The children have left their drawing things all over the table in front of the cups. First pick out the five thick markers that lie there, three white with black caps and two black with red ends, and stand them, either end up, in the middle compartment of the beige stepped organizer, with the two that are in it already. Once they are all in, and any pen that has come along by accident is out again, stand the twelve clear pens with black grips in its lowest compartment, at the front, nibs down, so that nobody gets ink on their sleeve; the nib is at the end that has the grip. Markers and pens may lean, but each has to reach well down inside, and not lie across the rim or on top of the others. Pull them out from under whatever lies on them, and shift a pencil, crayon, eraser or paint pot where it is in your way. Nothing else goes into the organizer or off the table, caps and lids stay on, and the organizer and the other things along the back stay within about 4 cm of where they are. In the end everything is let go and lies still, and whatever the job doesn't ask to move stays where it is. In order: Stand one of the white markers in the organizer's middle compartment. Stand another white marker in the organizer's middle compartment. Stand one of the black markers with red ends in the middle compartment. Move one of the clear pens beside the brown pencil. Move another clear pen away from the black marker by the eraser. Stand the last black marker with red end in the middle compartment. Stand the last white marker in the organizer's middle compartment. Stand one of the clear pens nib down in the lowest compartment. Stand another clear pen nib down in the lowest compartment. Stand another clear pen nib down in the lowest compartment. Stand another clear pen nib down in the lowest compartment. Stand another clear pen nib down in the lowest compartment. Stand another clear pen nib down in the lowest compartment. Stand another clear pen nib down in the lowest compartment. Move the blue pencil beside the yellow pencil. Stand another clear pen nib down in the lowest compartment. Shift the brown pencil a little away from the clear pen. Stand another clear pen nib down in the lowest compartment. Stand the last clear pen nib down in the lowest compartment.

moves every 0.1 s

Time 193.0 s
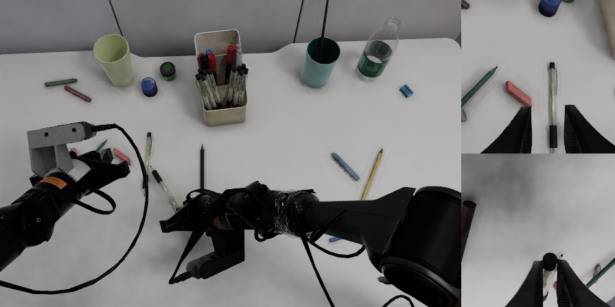C567 R477693307441579518423451459007 L445672328519569570596473501021

R499483496480504515493 L520526507494504506500
R499484495481504514493 L518524506494503506500
R499484495481504513493 L515522505495503507500
R500482497485511510493 L513520505495503507500
R502480499488517508493 L511519504496503506500
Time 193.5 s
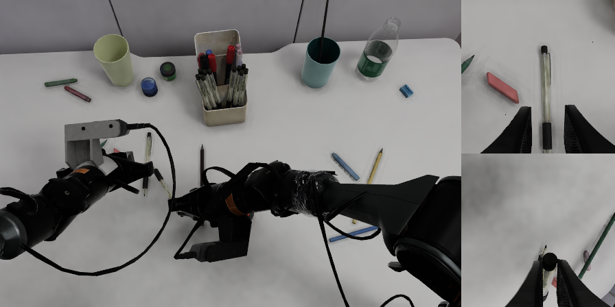C567 R478688307431572507429433479007 L452681331517576563598480498021

R506476503490522507493 L510518503496502506500
R509475505491524506493 L509517502496502506500
R512472508492525506493 L508516501497502506500
R513471510493525507493 L507515501497502506500
R514469512493525508493 L506513501497501505500
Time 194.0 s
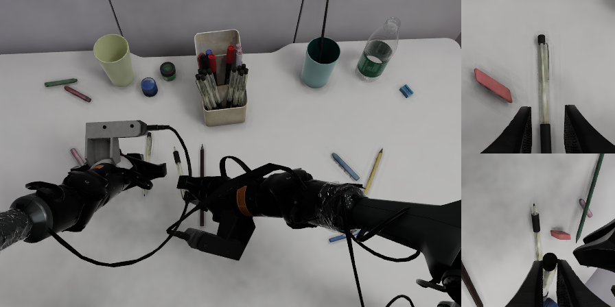C567 R482677311430568524432427508007 L455687332512580559599487497021

R515468514493525509493 L506512501497501505500
R516468515493524510493 L505511500497501505500
R516468516493523510493 L505511499497501505500
R516468517492523511493 L504510499498501505500
R517468519492523512493 L504510499498501505500
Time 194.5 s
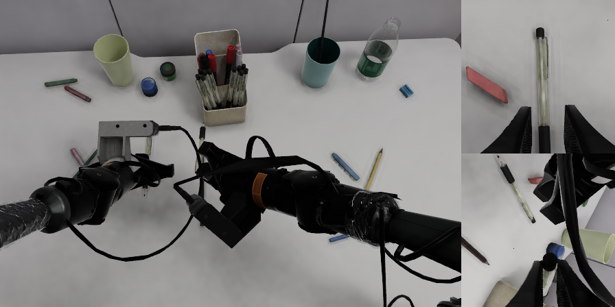C567 R488664317434562542448422534007 L456691333508583556600492497021

R517468523492523513493 L503507499498501504500
R517466525493523513493 L502504498
R517465529493523514493 L501503498
R516464530493523514493 L501502498
R515465532493523515493 L502502498
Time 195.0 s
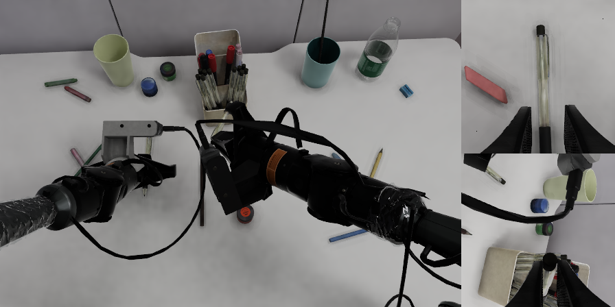C567 R495653328440557556474420554007 L457692333506583555600495497021

R515466533493522515493 L502502498
R514468533492522515493 L501502498
R513470533492521516493
R511473533491521516493
R508477534490520516493
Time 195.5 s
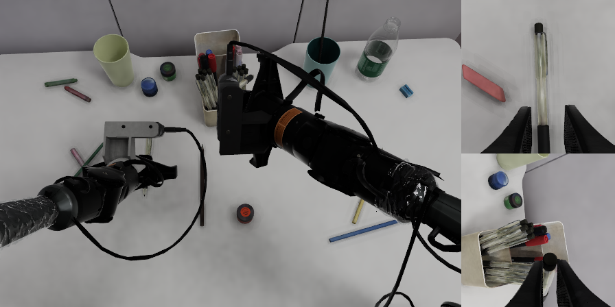C567 R500641341449553567507424565007 L457692333506584554600495497021

R505482534489519515493
R504485533488519516493
R501488531488518516493
R499490530487517516493
R496493528487516517493
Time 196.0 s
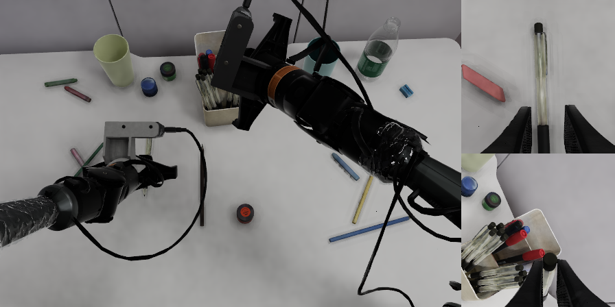C567 R500636353456556570537440571007 L457692333506584554600495497021

R494495526486516517493
R493497523485515517493
R492497521485515517493
R494498514490510513493
R493499512490509512493
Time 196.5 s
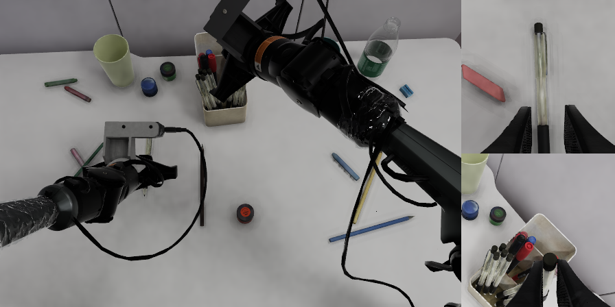C567 R498636361459562567560463571007 L457692333506584554600495497021

R493499512490509512493
R494498511491508511493
R494498509491508511493
R494499509490508511493
R494499509490508511493
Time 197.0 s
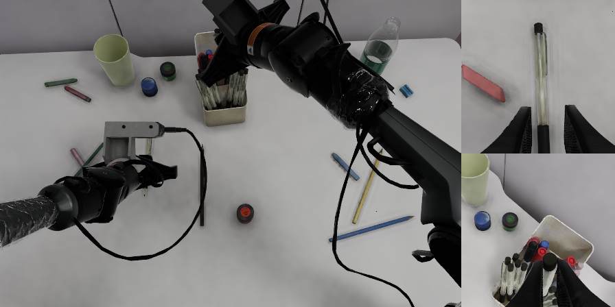C567 R495637364458566562571481568007 L457692333506584554600495497021

R494499509489508513493
R494499508487509514493
R495498507490507511493
R497498505495504507493
R498497504499502504493
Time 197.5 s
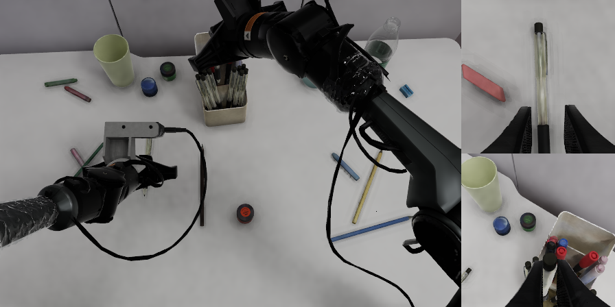C567 R493638365456570556578499563007 L457692333506584554600495497021

R499497504
R499497504
R499496504
R499497504
R499496504
R499496503
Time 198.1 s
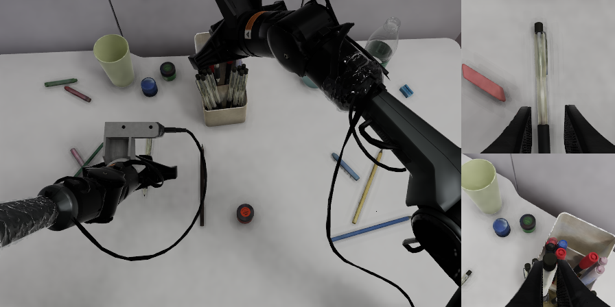C567 R493638366455569557579500562007 L457692333506584554600495497021

R499497502
hold
hold
hold
hold
R500509500 L500511501498500501500
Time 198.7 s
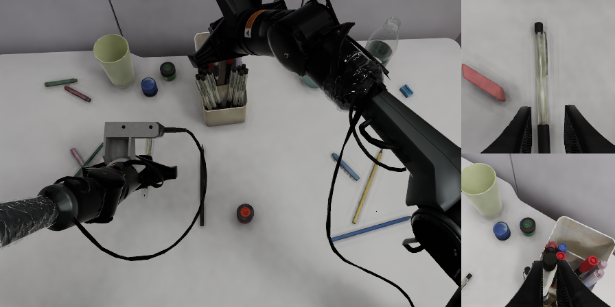C567 R493637366455568557579500562007 L457693333506584554600495497021

R500518500 L500521503495500503500
R500532500499500499493 L500525507495499503500
R501541500 L501522512496499502500
R501546500 L501515514498498501500
R501548500 L501511514
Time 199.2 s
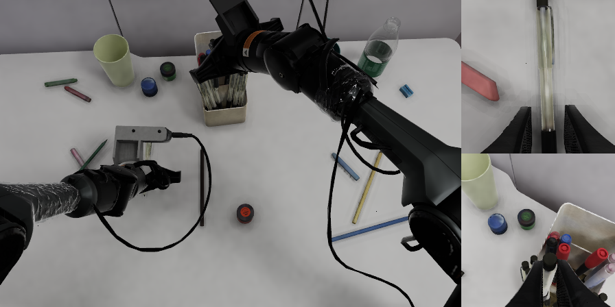C567 R493649367455568557579500562007 L457703333501588547600500497021

R501547499 L502507513500498500500
R500545498 L502505511
R500539497 L502501509
R501534497 L501499508
R501528497 L500498508501499499480
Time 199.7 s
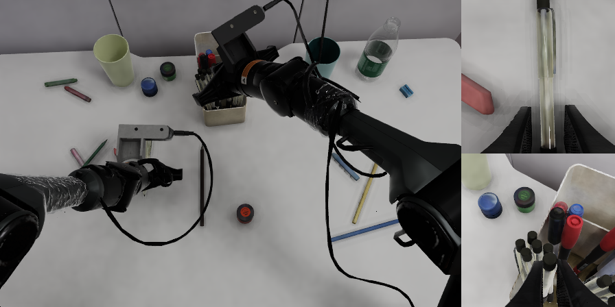C567 R493665366455569557579501561007 L457706335500588547600500498015

R501524497 L500499508500499499480
R501521497 L500499507500499499493
R501518497 L501498506501499499493
R501516496499498498493 L501494504502499499493
R502516496 L500489503502499498493
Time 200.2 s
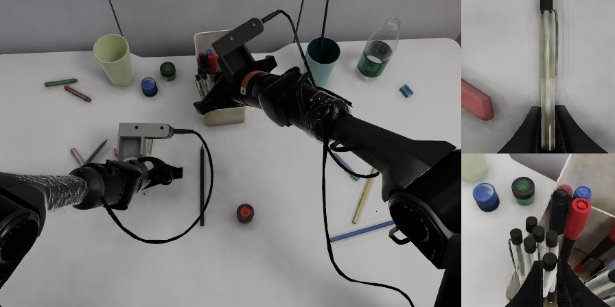C567 R493671366455568557579501561007 L457706336500588547600500498008

R502513496499498498514 L496479494505499497493
R502510497499499499514 L494470484507499496493
R502507497499499499510 L491474472506498496493
R502507497 L491481466505499497493
R502507497 L492488471504499498493
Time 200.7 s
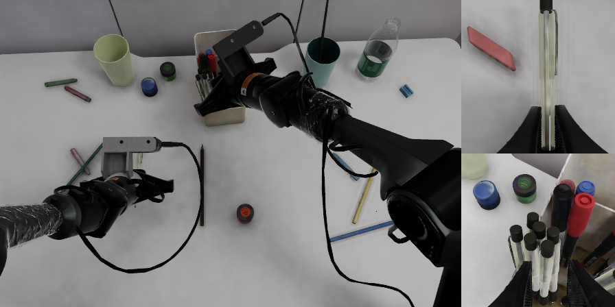C567 R492673366454568557579502562020 L454698326503585552600497499008

R505501493500499498500 L492497471503499498493
R508494489 L491503469501500499493
R507491491 L494503477
R509478488503500501500 L496505485500500500493
R513470483504500502500 L498507491499500501493
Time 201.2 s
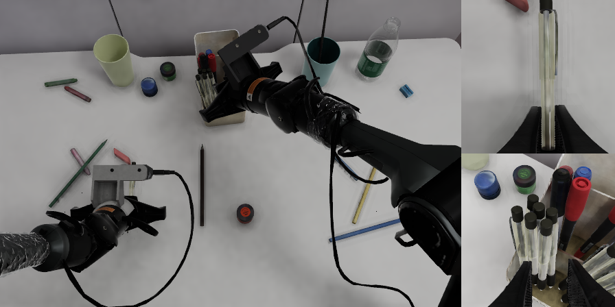C567 R496671362455569557578501562020 L451700315503586551600497499008

R514470482503500502500 L498507493
R520471482503501502500 L498509495498500501493
R526475480502502501500 L498509497498499502493
R529480480501503500500 L499508498
R533482480501504500500 L499506500499500502493
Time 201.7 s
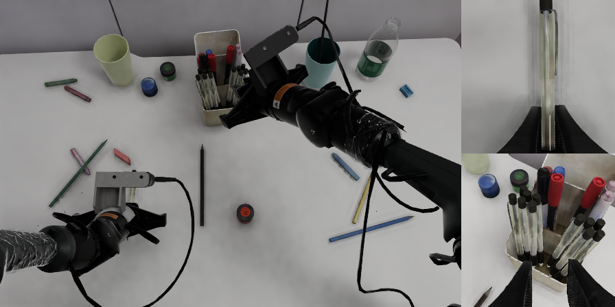C567 R505660355454566560580500560020 L451703313501587549600499499008

R536485479501505500500 L499505501
R535488480501505500500 L500504502499500501493
R536489480501505500500 L500502503
R538490481501506500500 L500500503
R536491482501506501500 L501499504
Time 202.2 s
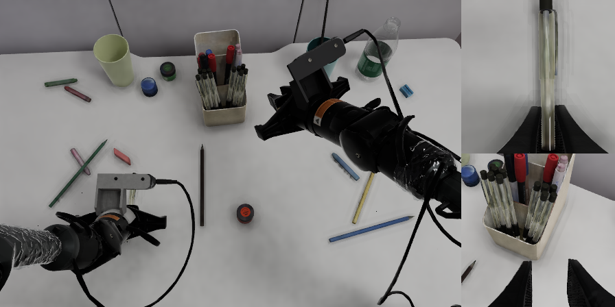C567 R520655347459565565584500554020 L451705312501588547600500499008

R537492482501507501500 L501498504501499500514
R538493481502507500500 L501498504501499499512
R537493482502507500500 L501497503501499499508
R538494482502508500500 L500498503
R539495483502509500500 L500498502
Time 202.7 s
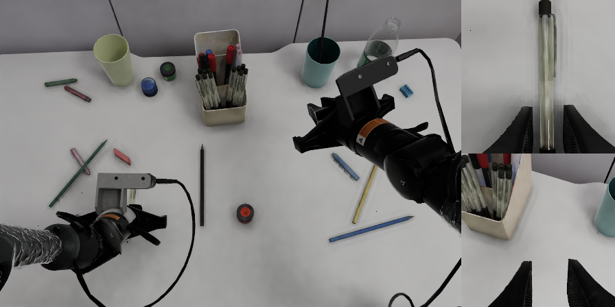C567 R536652341466562570590500544020 L451705312501588547600500499019

R536497484502508500500 L500498502
R537498483502509500500 L501490499503501498500
R538498482502510500500 L501481496506501496500
R528498487502507500500 L499483495505501496500
R525499488502507500500 L498477489506502495500
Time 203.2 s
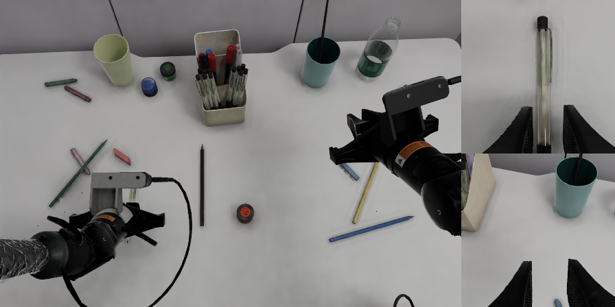C567 R550651335475560576595499532020 L451699312504585552600496499019

R527500488502508500500 L499469485509504493500
R522499489501507501500 L499473486508504494500
R523499490502507500500 L499483500501499491500
R524498489502508500500 L499491515494494487500
R525500488502508500500 L501497523488493485500
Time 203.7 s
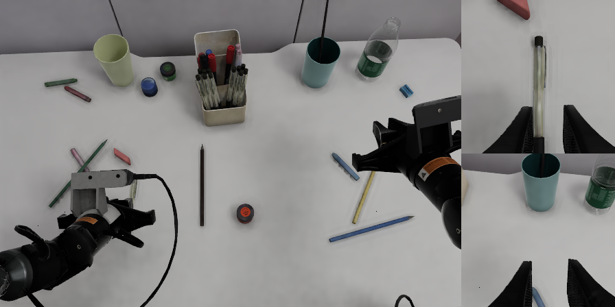C567 R561651331483558580598498521020 L450691313514582556598482501019

R525500488502508500500 L504500526484495485500
R522500489502508500500 L504504522481499489500
R520499490502507500500 L504507518479502492500
R518499491502506499500 L503508514478504496500
R516500492501506499500 L502508511478506499500
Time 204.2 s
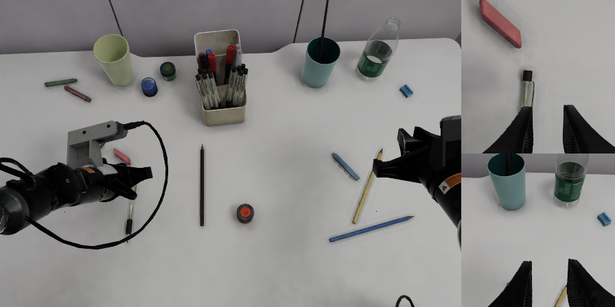C567 R570651328492555583599498511020 L452692325525590536595470510019

R510500494501504499500 L500507504484505500500
R509500494501503500500 L499506502484506503500
R509501494500503500500 L500505502484507506500
R508500495500503499500 L499504502485506506500
R507500495500503500500 L498504500486506509500
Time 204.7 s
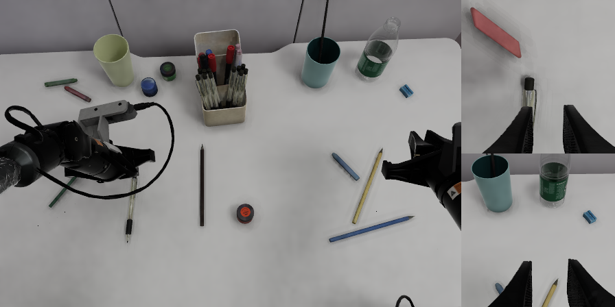C567 R573650327497554584600498506020 L452693328523596515597476508019

R507501495500503500500 L499504499485508511500
R506502495 L499503499488507510500
R506503494500502499500 L498503498487507513500
R507502494500503499500 L498503498487508516500
R505502495 L499502497490506513500
